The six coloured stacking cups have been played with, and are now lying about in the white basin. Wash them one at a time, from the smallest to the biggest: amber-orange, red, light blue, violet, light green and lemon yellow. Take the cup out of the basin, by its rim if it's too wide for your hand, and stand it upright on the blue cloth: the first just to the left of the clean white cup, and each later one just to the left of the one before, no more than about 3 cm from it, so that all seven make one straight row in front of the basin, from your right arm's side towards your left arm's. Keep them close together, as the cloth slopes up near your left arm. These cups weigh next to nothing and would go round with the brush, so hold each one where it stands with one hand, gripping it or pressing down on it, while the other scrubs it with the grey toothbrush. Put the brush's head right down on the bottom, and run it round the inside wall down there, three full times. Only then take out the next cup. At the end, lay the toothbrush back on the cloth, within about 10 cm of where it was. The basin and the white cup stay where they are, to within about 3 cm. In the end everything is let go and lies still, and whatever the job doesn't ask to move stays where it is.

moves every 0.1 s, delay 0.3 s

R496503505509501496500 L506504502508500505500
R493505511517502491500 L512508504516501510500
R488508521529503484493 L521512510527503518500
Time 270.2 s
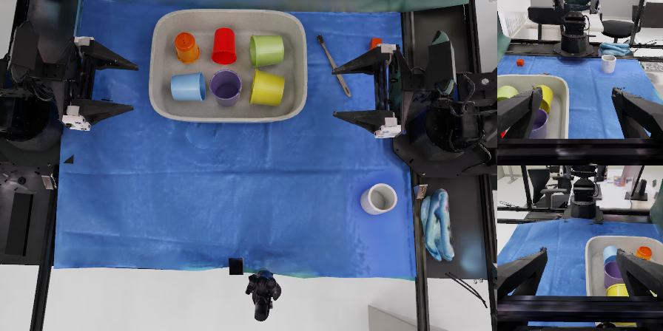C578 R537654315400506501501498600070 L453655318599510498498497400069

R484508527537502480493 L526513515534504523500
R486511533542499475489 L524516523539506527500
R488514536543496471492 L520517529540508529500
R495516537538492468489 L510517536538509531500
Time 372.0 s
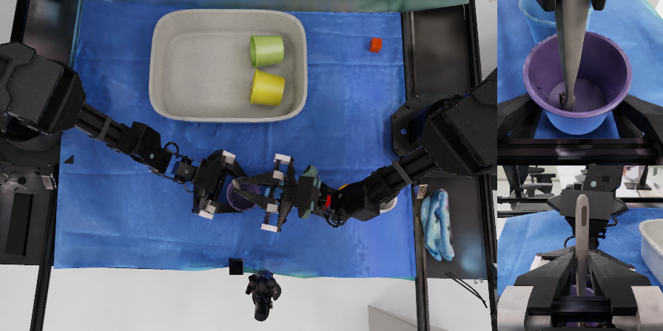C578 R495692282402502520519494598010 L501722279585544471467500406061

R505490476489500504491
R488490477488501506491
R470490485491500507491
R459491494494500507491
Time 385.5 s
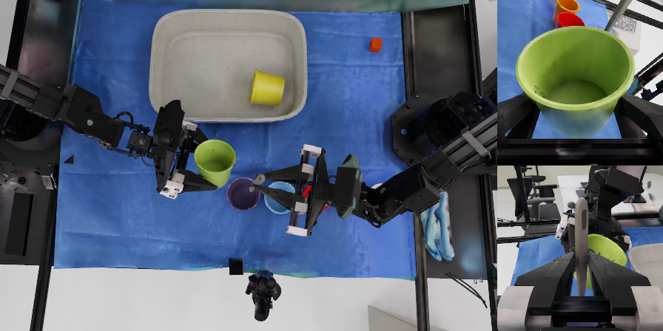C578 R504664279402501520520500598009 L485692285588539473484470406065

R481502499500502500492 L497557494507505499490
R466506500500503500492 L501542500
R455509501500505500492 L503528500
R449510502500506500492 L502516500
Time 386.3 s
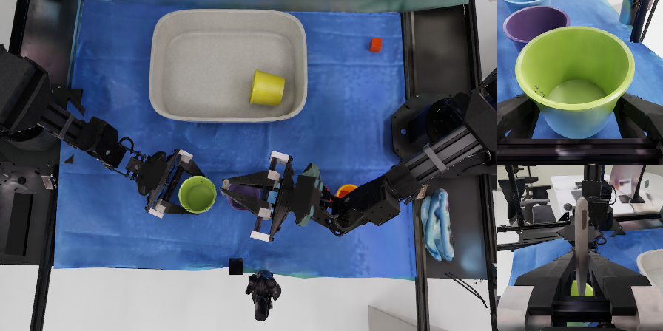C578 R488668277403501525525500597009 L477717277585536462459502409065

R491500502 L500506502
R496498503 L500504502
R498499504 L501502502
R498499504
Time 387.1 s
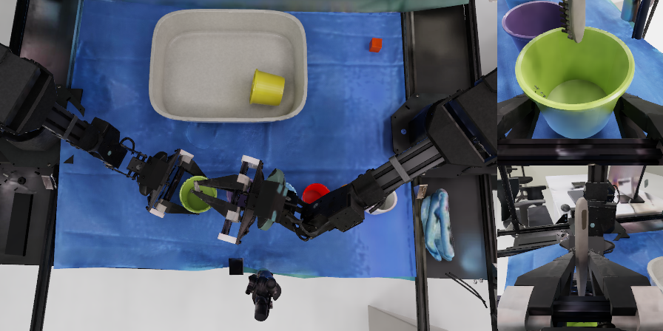C578 R477670277404501527527500596009 L477718277585537463459503409065

hold
hold
hold
hold
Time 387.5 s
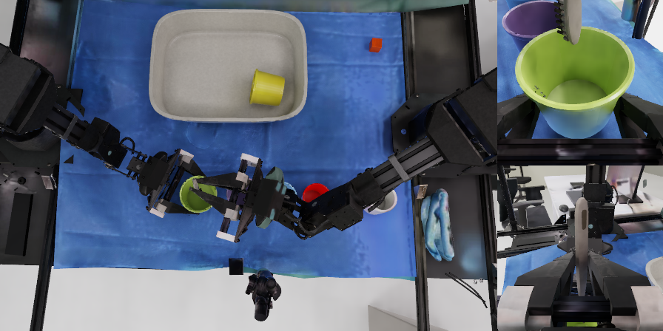C578 R476670278404501528528500596009 L477718277585537463459503409065

R503505500 L501504500
R505511498 L503507500499500499490
R507523499 L503511500
R509532498 L504510499
R507537497 L503507499
R505538495 L502505499498500500490
R504533496 L501502500
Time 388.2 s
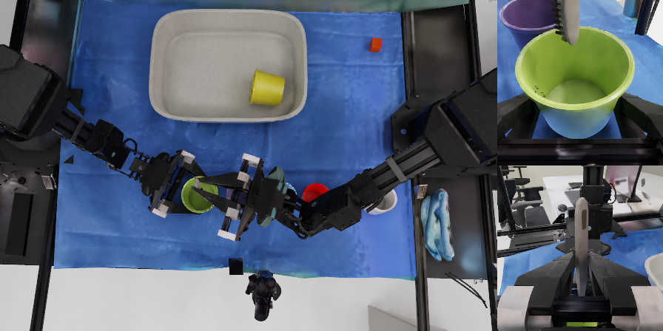C578 R477673279404501529529501596009 L478721278585536463459503409065

R504526497
R501517498
R497510499
R490505501
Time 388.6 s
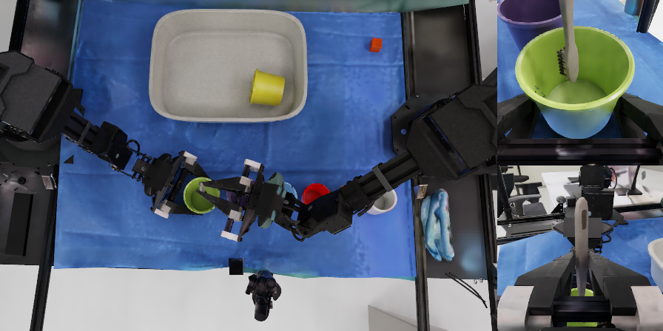C578 R478684279404501529529501596009 L479723277586535462459502409065

R484502503
R480501507
R479500508
R482500506
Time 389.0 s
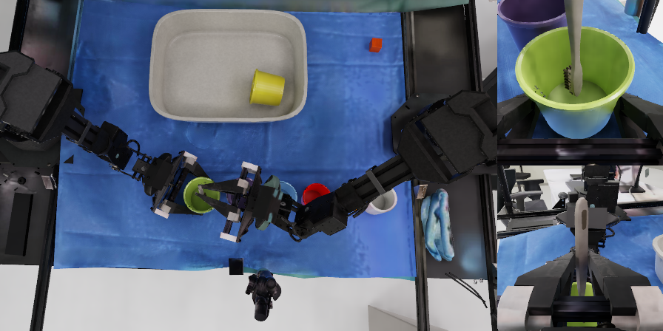C578 R476687278404501528528500596009 L479723277586535462459502409065

R486499504
R491499502
R495498504
R497498504
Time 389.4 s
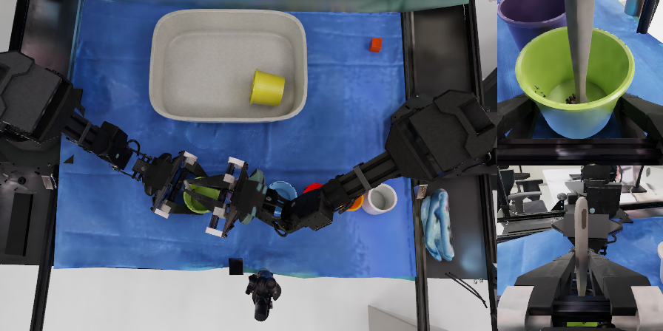C578 R470687280404502528528500596009 L479723277586535462459502409065

R498499504
R501499503
R504500502
R510503500
R516505498
R521507495
R523508491 L499502500
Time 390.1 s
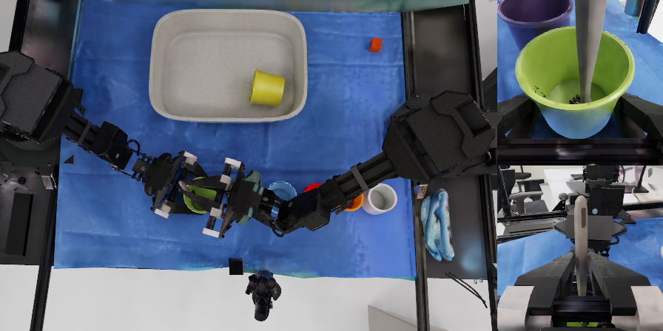C578 R469687280404501528528500596009 L479723277586535462459502409065

R516508491
R510510493
R506510497
R506511497
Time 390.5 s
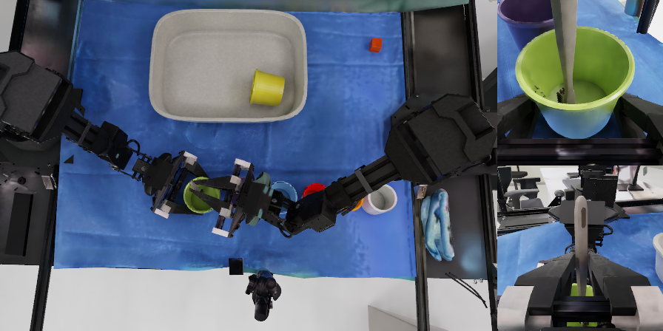C578 R473691280404501529529499596009 L479723277586535462459501409065

R505508498
R505507498
R505506497
R505506498
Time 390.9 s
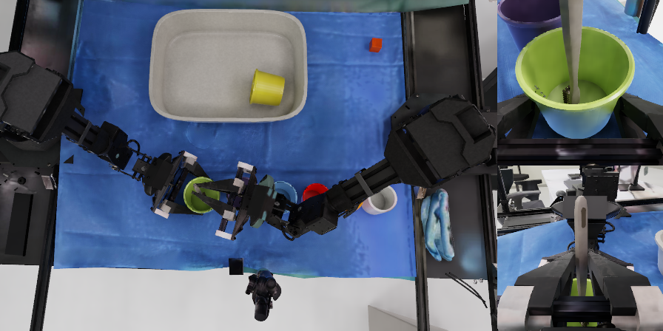C578 R474692280404500529529500596009 L479723277586535462459501409065

R505506498
R504504498
R503504498
R502503498
R502503498
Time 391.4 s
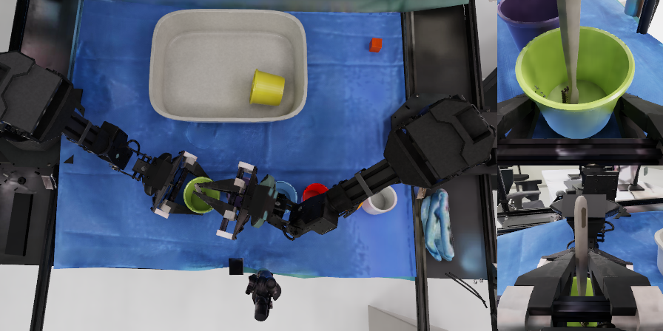C578 R475692280404500529529500596009 L479723277586535462459501409065

R502503498
R502503498
R501502498
R501502498
R501502498
R501502499
R500502499
hold
R500502499
R500502499
R500502498
hold
R501502499
R499493493499500499492 L500501500
R497485487497500500492 L500501500
R492489483495500501492
R486492481493500504492 L500502500
R476491498498500505492
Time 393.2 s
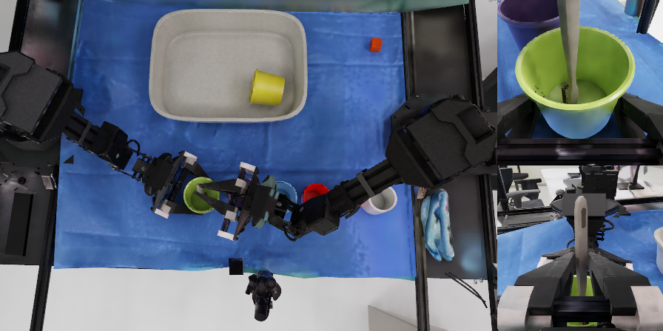C578 R475692279404502529529500596009 L479723277586535462459501409065

R468490518503501504492
R480488531508501502492
R494486539511502501492
R516487530510503499492
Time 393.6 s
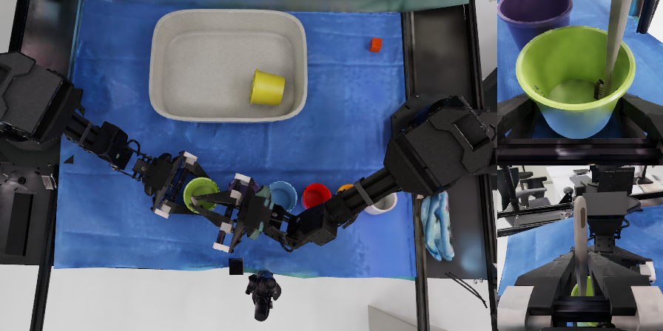C578 R472692273404503527527504596009 L479723277586535462459502409065

R530485518506503499492
R532486500500502500492
R529487484495501502492
R510488475491501505492
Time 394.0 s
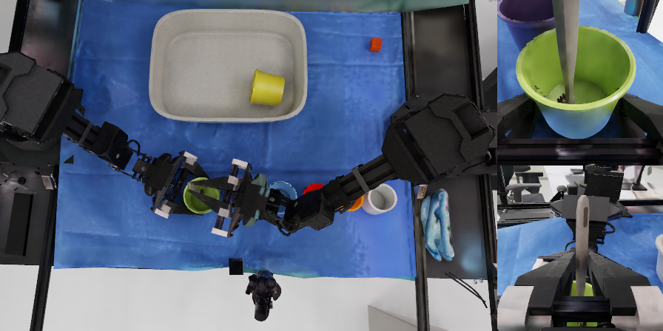C578 R474692281404503528527494596009 L479723277586535462459502409064

R493490475489501506492
R471491487491501507492
R457490496494501508492
R457489514500501507492
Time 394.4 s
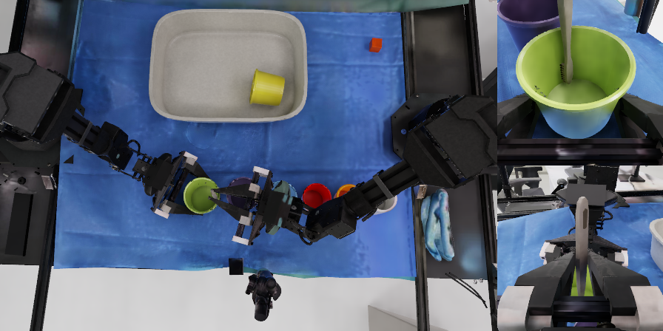C578 R482692276404506528528498596009 L479723277586535462459502409064

R461487529505502505492
R481486533509502502493
R498485537511502501493
R519485525509502499493
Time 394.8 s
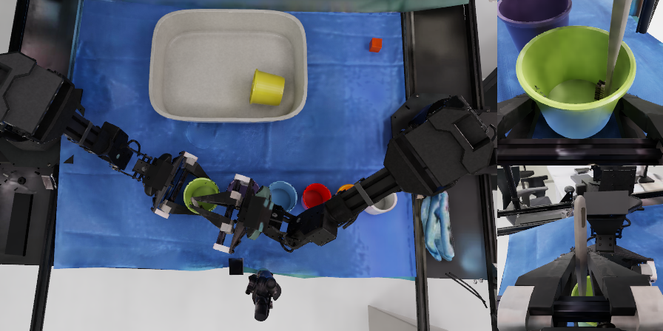C578 R472692274404503527527504596009 L479723277586535462459502409064

R532484515506502499493
R531486497499502501493
R526487481494501503493
R506489475491501505493
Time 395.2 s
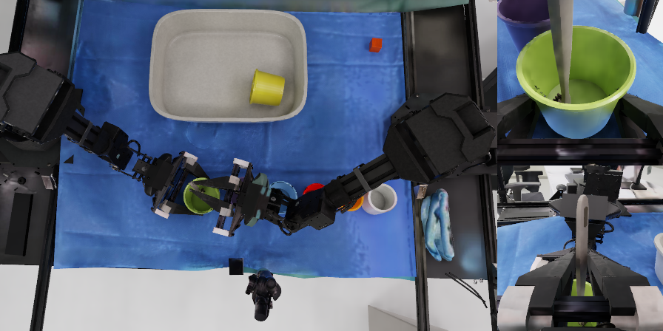C578 R474693282404504528527493596009 L479723277586535462459502409064

R489490477489501507493
R468490489491502508493
R455490500495501508493
R457488518501501506493
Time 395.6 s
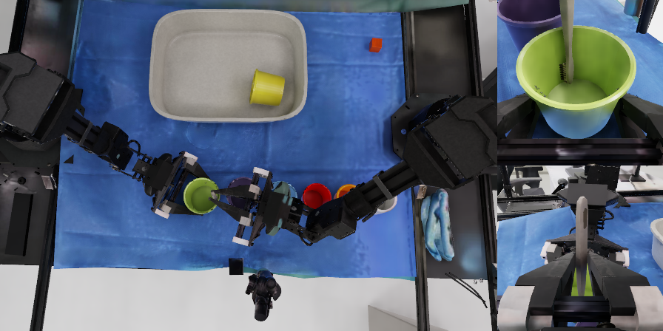C578 R482693275404506528528499596008 L479723277586535462459502409064

R463486532506502504493
R485486536509502502493
R502483537511503501494
R522484523508502500494
